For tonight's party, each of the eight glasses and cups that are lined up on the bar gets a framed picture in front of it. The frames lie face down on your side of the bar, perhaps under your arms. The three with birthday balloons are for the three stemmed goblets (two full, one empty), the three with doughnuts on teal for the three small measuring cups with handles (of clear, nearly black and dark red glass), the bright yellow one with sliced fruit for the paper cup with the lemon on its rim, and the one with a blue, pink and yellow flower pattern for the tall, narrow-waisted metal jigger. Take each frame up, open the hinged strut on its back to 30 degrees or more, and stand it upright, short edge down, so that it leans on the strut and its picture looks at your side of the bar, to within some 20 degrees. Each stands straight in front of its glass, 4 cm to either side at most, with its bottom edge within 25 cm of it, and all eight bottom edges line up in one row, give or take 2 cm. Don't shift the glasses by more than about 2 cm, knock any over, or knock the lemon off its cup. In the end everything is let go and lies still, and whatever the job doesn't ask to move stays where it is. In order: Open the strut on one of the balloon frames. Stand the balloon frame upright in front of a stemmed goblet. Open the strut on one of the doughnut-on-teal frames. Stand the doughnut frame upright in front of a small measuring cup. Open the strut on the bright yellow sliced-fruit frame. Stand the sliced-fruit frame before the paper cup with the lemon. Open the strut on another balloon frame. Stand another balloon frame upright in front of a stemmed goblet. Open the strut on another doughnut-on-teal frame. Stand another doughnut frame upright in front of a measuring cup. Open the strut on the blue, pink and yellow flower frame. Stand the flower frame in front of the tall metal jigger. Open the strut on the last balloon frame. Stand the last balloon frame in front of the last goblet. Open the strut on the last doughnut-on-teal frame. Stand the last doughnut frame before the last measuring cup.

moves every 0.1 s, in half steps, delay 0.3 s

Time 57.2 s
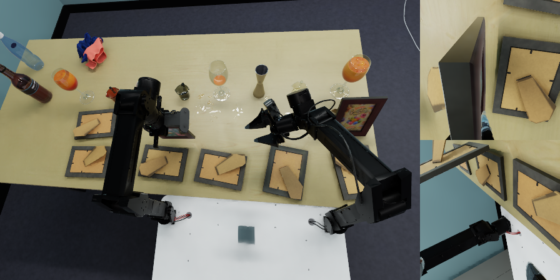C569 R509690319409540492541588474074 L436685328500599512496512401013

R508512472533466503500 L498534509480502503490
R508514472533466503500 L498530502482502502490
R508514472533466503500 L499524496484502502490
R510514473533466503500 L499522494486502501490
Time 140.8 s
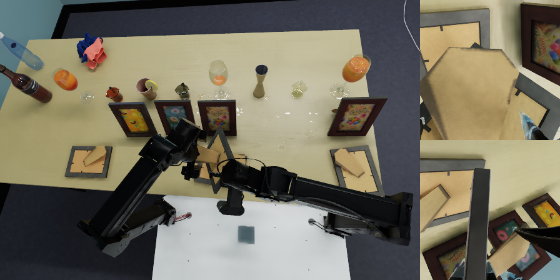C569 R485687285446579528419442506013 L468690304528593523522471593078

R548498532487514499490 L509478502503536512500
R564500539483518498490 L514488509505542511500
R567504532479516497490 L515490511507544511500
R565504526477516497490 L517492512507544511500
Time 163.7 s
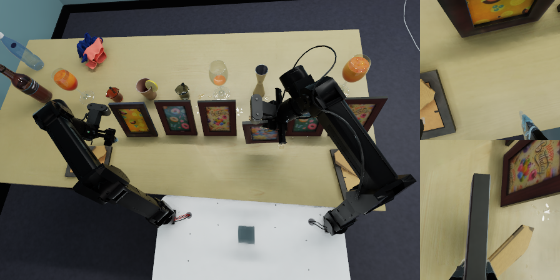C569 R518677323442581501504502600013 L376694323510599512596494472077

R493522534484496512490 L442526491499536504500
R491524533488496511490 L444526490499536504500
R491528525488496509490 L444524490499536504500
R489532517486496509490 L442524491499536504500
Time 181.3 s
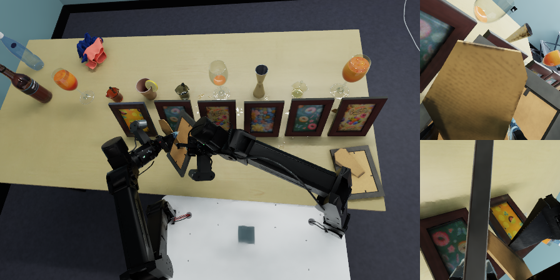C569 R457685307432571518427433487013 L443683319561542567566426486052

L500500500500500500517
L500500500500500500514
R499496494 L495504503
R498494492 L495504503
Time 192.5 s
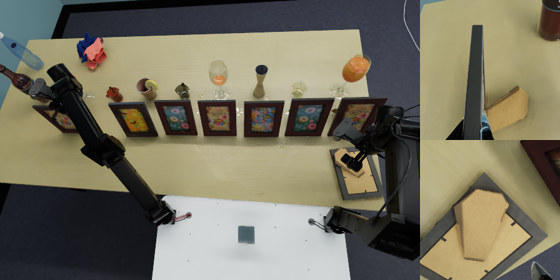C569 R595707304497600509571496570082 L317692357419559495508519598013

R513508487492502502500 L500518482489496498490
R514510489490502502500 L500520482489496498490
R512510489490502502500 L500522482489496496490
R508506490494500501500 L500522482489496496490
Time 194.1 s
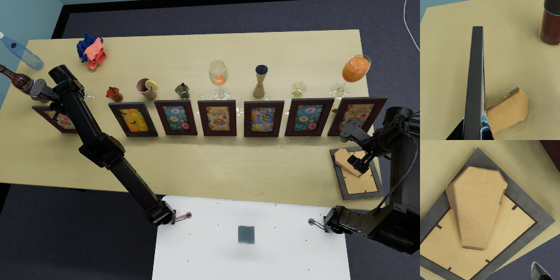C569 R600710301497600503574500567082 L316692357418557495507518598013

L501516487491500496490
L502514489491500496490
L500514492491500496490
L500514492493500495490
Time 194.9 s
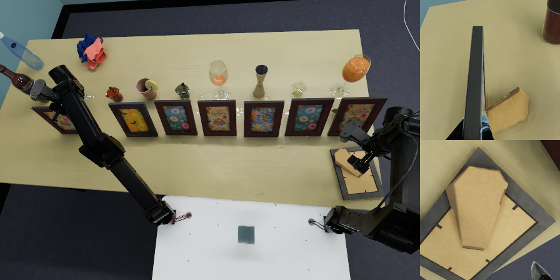C569 R600710301497600503574501567082 L316692356418557494506519598013

L501512496495500497490
L501512496495500495490
L501512496495500495490
L501512496
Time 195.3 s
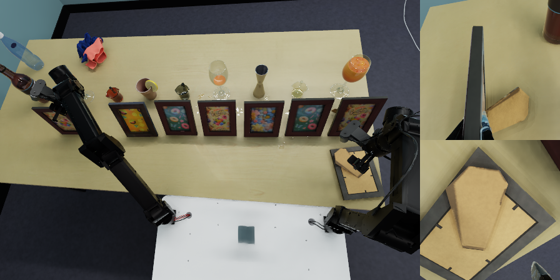C569 R600710301497600503574501567082 L316692356418557494506519598013

L501512496
L501512496
R500528498 L501506496497500497540
R499554494 L501500496497500497540
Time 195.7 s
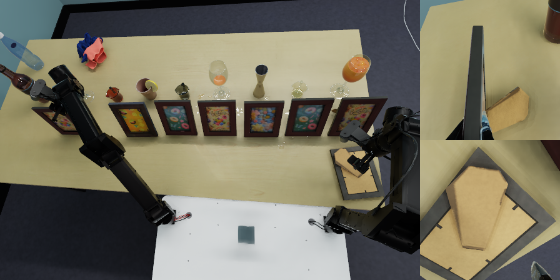C569 R600710301497600503574501567082 L316692356418557493506520598013

R499562496 L498484511505500505530
R500558502506500501500 L498442535521502520511
R501552504506500501500 L495418542529502526500
R499548506 L495400542531500530500
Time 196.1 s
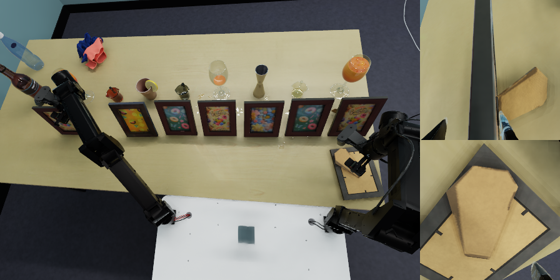C569 R599716300496600501574502567082 L317700351424563486507530595046

R499538506 L496390538531500530500
R499528506 L495394534529500528500
R499522506 L497404531527500527500
R497514505 L498418527524498523500
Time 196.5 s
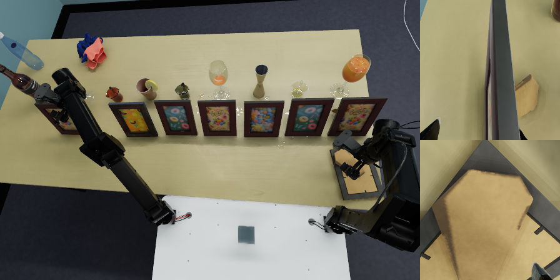C569 R600726299496600502574501567082 L317697354421560490507526596053

R497508503 L499422525523498521500
R498506502 L499424523523498521500
R498506502 L499432523523498521500
R497506503 L499428525524500523500
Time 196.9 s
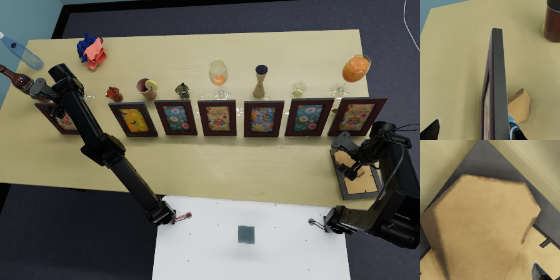C569 R600730299496600503574501567082 L317690356418556493507521597053

R497506503 L499420525526500523500
R497506503 L499414525526498525500
R497504503 L501422522523498521500
R497504503 L501426520523500519500
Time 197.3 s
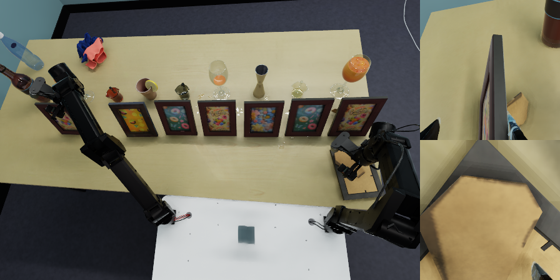C569 R600730299496600503574501567082 L316689357417555494506520598053

R498502502 L501432520522500517500
L501436520520500518500
R496502501 L501436520520500518500
R496502501 L501438520520500518500
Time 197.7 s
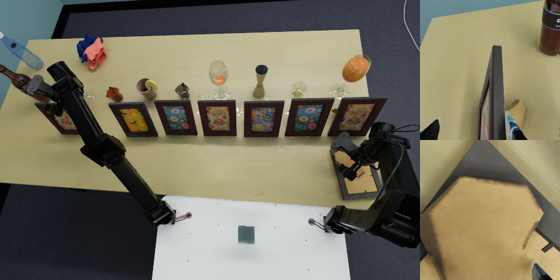C569 R600731300496600503574500567082 L316687357415553495505518598053

L501448514517498512500
L500470510510500508500
L501494504
L501504504
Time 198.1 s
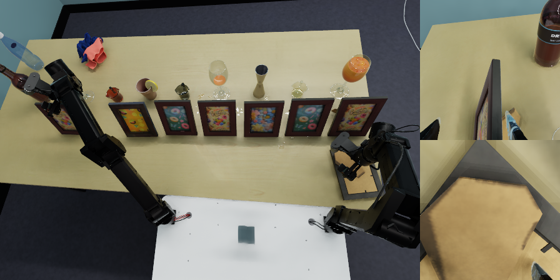C569 R600731300497600504574500567082 L316683358413549497504514599053

L498492502
L500490502
hold
hold
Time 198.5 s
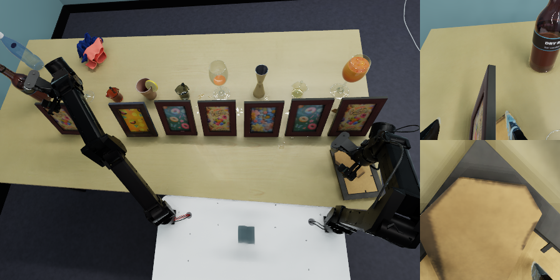C569 R600731300496600504574500567082 L316680360411547499504510599053

hold
hold
hold
R498504500500500502460
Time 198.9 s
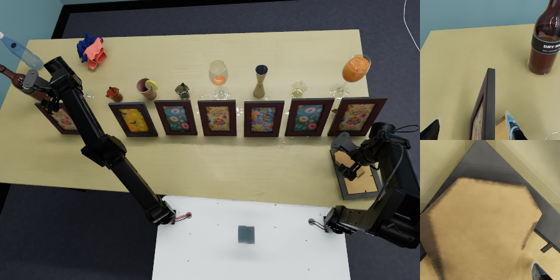C569 R600731300496600504574500567082 L316679360411546499504510599053

R498506500500500502460
R499506496498500500460
R501502494498500498460
R503500495498500498460
R503500493498500498460
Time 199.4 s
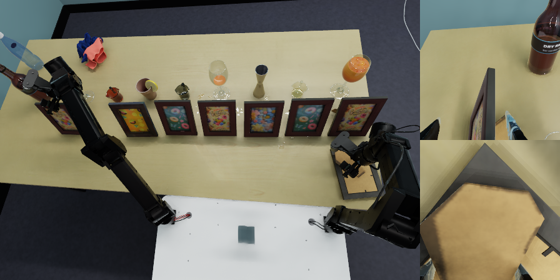C569 R599731300495600505574500567057 L316679360411546499504510599053

R503500493
R501500494
R501500494
R503502493
R503502495
R503500495
R503500495
R503502495
R501500496
R501500496
R501500496
R502476498 L500500500500500500534
R502452498 L500500500500500500534
R495440503 L500500500500500500520
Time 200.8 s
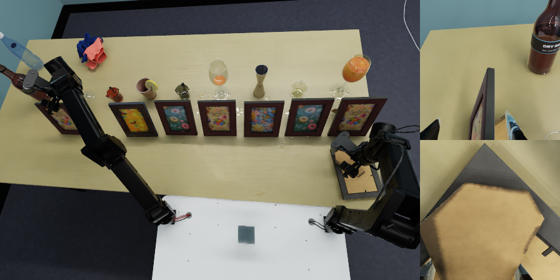C569 R599731300495600506574500567057 L316679360411546499504510599053

R489442517504502501490
R474444520503506503490 L523488495501508494500
R462442521501510506490 L549476489502516489500
R450442524502514508490 L562464484502522489500
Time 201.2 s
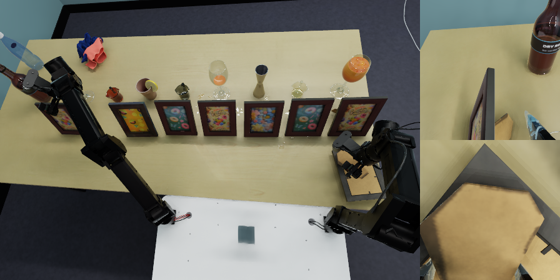C569 R599724298495600501574503567057 L316679360411546499504510599086

R442442524502516510490 L565466487504524489500
R438444524503516512490 L565476487502526489500
R436446525501516512490 L564482485502526489500
R436448525501518512490 L562478484502526491500
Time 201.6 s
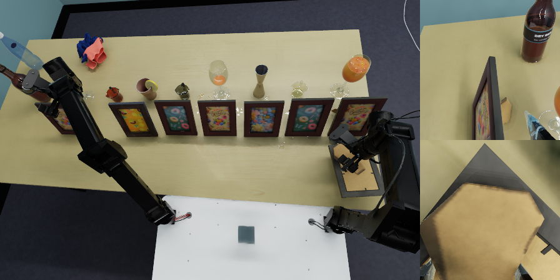C569 R591715301493600499577506563057 L325674357415552508515508599086

R434450523499518513490 L562478486502526491500
R433450521499518515490 L564480485503526493500
R431450522501518514490 L566484483503528493500
R431450522501520514490 L566482483505528493500
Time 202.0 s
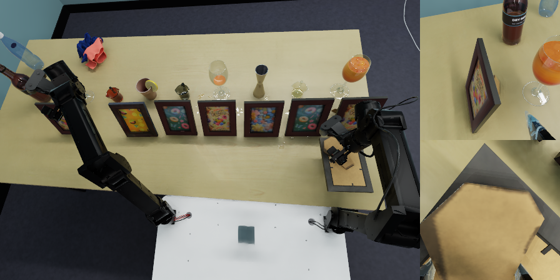C569 R582708304488599498581511557057 L337669353420557521529505595086

R429450522500520516490 L564482483505528493500
R429452522500520516490 L564484483505528493500
R427452521500518516490 L564486483503528495500
R425452521500518518490 L565488481503528495500
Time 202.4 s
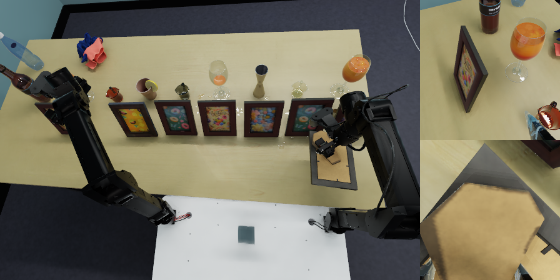C569 R569699307482598496586518547057 L352664348429559538547500588086

R425452521500520518490 L567488481503530495500
R425454521500520518490 L567490481503530493500
R423454522500520518490 L567490481503530495500
R423454524501520520490 L567492481503530495500
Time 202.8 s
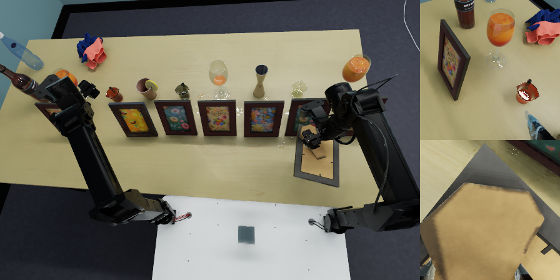C569 R557692311475597496589524538057 L364659343439559552562495579086

R421452524499522523490 L567492481505530495500
R421452524499522523490 L567492481505530495500
R421452524499520523490 L569492480505530495500
R419454525498520525490 L569494480505530495500
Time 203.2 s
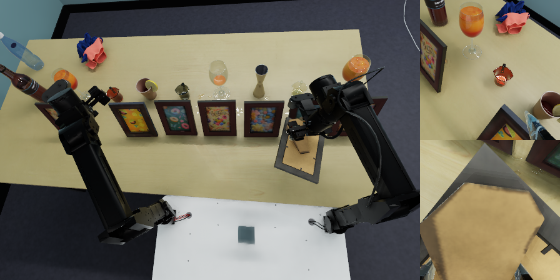C569 R544686315468595498591531526057 L377655338451558565575490565086

R419454525498522525490 L569494480505530495500
R417454525498522527490 L567494481505530497500
R416454525501522531490 L569492478505530497500
R414454526501524533490 L569492478505532497500
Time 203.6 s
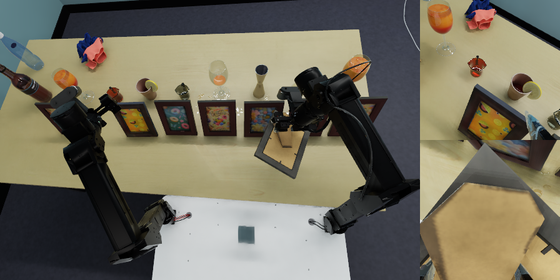C569 R532680319461592499591539513057 L390651333465554576585484550086

R412454526502526534490 L569494480505532495500
R410454527503526538490 L569494480505532495500
R410452527503526540490 L569494478505532495500
R409452525503528542490 L571494478507532496500
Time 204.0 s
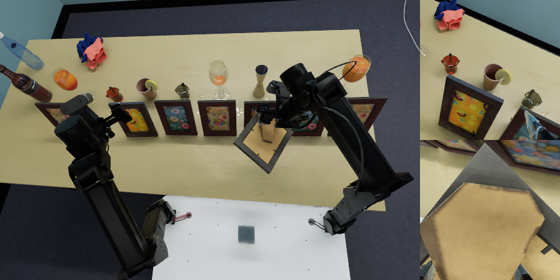C569 R519677323451587503587549498057 L403648327481550585593481532086

R411448522504528546490 L571494478507532496500
R413446522507528548490 L569492478507532496500
R415444523509528549490 L569492478507534496500
R417442521509528549490 L568494476507534494500
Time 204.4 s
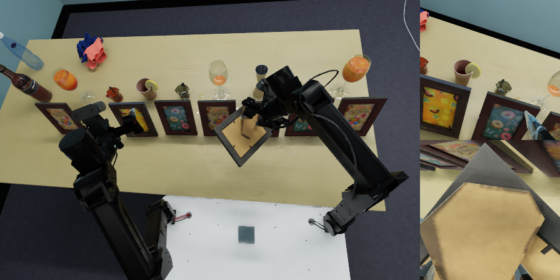C569 R505675326439578512576562481057 L416645321498544590597478513086

R423440522511528549490 L570494476507536494500
R427438521511528549490 L570494476507536494500
R429436520512528551490 L570494476507538496500
R430434518512528553490 L571496478509538496500
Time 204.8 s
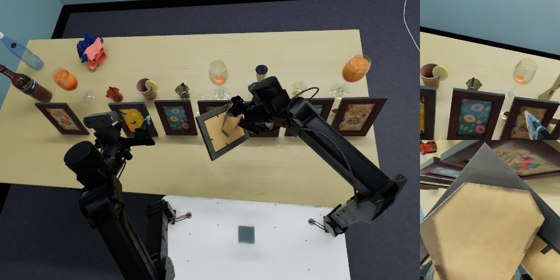C569 R492675329428565525557576468057 L429642315518537591597476491086

R434432515514526552490 L573498479509540496500
R438428514514526552490 L565510497510534498500
R439426512514524554490 L559524515508528498500
R459432509513516540490 L531518520504514499500
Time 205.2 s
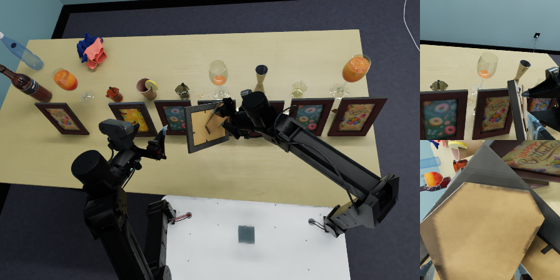C569 R481676331423549540533585459057 L442641309540531587591476467086

R481438508512506526490 L517514529
R494438508511502520490 L518518533
R493442506512500518490 L515522531
R492444502512498516490 L513516528
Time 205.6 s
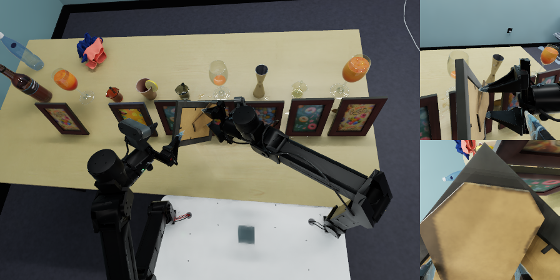C569 R473674331421534551512590458057 L452644309553527580584478451086

R492444502512498516490 L512512526
R494454501509498512490 L512512524
R496464499506498509490 L509510521
R498478498503498505490 L508508519
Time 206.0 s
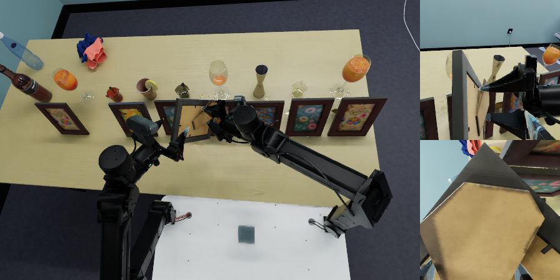C569 R473673332421532552509591459057 L455648313553527580584478451086

R500490498 L508510519
L508512519
L508510519
L506506515
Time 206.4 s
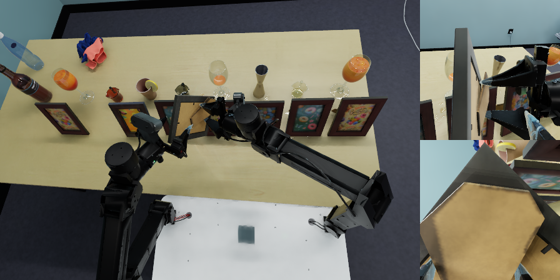C569 R472667333419526553505592462057 L457650316553526580585478451086

L504504509
L504502507
L502502508
L502502508
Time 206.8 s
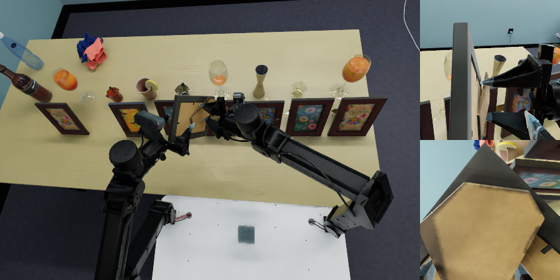C569 R472667332419526553505593462057 L458651317553526580585478451086

L502502508
L501500506
L502500502
hold
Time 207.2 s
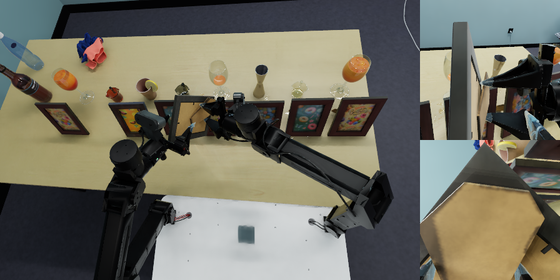C569 R472667332419526553505593462057 L458651318553527580585478451086

hold
hold
L497494503500500500460
L493490506500500500460
L495490503498500500460
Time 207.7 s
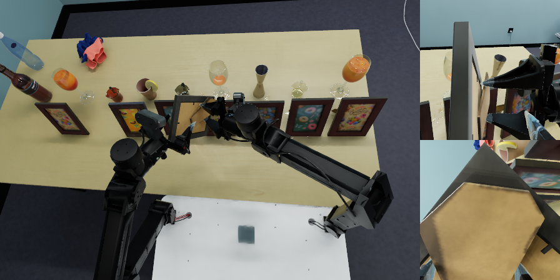C569 R472667332419526553505593462057 L458651318553527580584478451086

L498494500498502500460
L500498500498502500460
L500502498498502500477
L503504497500502502489
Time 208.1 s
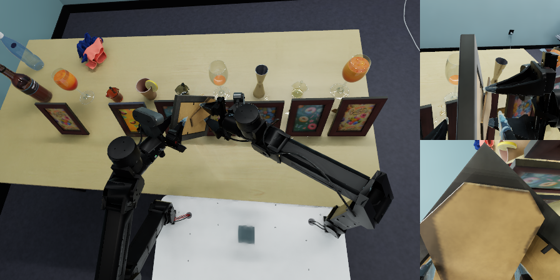C569 R472667332419526553505593462057 L457649319553526581585477452032

L505504495500504502489
R505500497500514492490 L502504498498502502489
R511498493499526486490 L503504497
R514498489498534482490 L503504497
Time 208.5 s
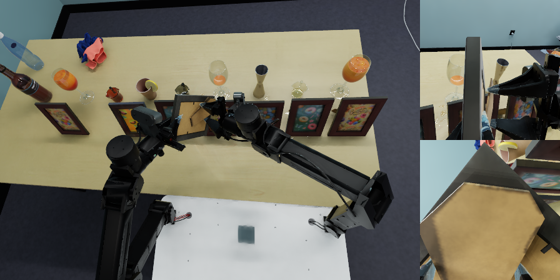C569 R472667333419525553505593463057 L456649320552527581585476453013

R516500488498536482490 L503504497
R516500488498536482490 L503504497
R516498488498536482490 L503504497
R514498489498534482490 L502504498
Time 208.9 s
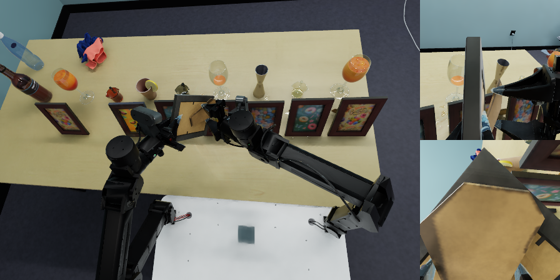C569 R473666331429530563506592462057 L456649320552526581585477453013

R510500490498532482490 L502506500
R509502494499524486490 L502506500
R508502492499524488490 L502504500
R508500492499526486490 L502504500
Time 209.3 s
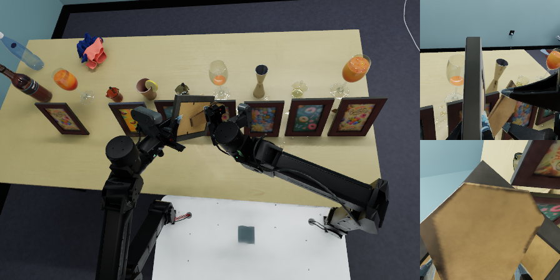C569 R476664328451538578508591460057 L456649319552526581585477453013

R508500492499524488490 L502504498
R507500496500514492490
R504500501501506496490
R502500502
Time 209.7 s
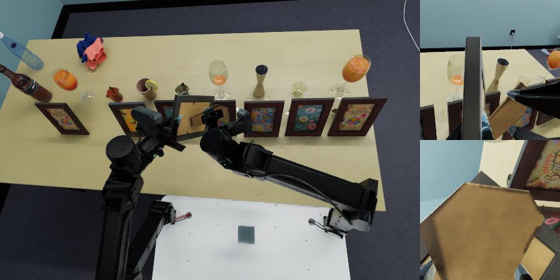C569 R477663326466542584508590458057 L456649319552527581585477453013

R503500503
R503500503
R503500503
R503500503
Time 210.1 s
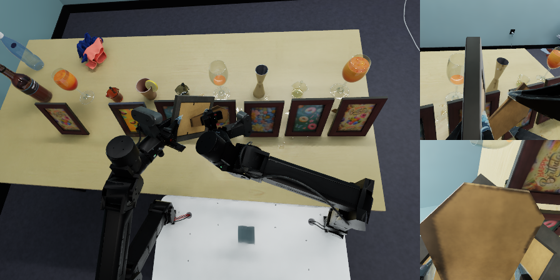C569 R477664326469543585509590457057 L456649319552527581585477453013

R505500503
R504500501
R502500502
hold
R503500503
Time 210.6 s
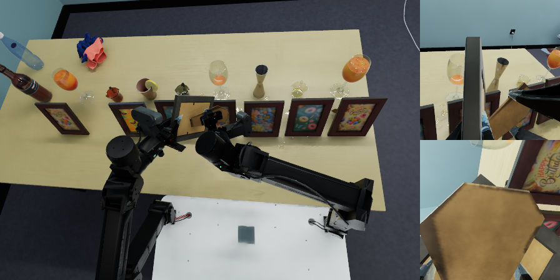C569 R477663326470543585509590458057 L456649319552527581585477453013

hold
hold
R502500500500500498520
R502500500500500500520
R500500500500500500516
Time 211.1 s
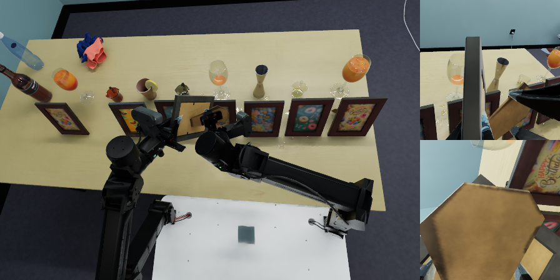C569 R477663326470543585509590458057 L456649319552527581585477453013

L495492505
L495492505
L495492505
L495490503
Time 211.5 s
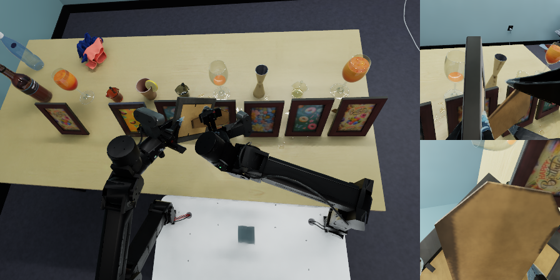C569 R477663326470542586510590459075 L457650319554529579584478451013

R507492478 L497492503
R515484458 L497492503
R526480443500498498500 L495492505
R532484443501496494500 L495494505
